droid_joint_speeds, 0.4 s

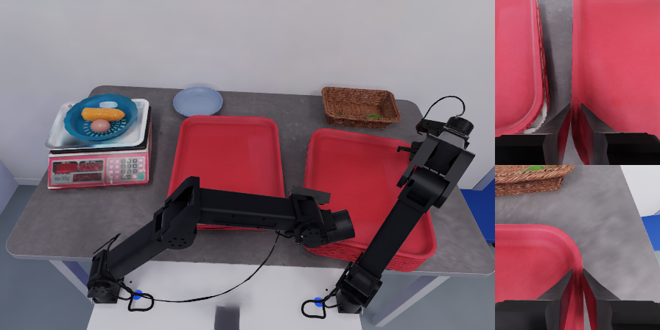R joints -39 115 88 -27 -18 -22, 432 -579 102, 60 -11 -79, -18 -98 0, 12. L joints -84 135 118 -54 -45 -64, 194 -198 106, 72 -13 -68, -18 -98 0, 12. Camera -273 -23 840, 65 -1 -76, 3 -100 4

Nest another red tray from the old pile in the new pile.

[0.00, 0.01, -0.07, 0.10, -0.01, 0.02, 1.00, 0.00, 0.01, -0.06, 0.07, 0.00, 0.00, 1.00]
